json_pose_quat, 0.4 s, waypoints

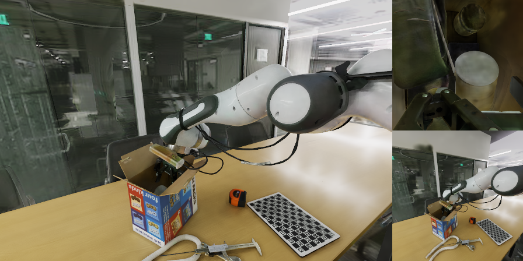R 764 285 148, 5 38 -92, 81 53 26, 71. Camera 62 431 608, 88 -38 -30, -40 -91 -3
{"arm": {"position": [0.764, 0.285, 0.148], "rotation": [0.066, -0.450, -0.871, -0.186], "gripper": 0.071}}

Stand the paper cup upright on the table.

{"arm": {"position": [0.764, 0.286, 0.149], "rotation": [0.061, -0.443, -0.872, -0.200]}}
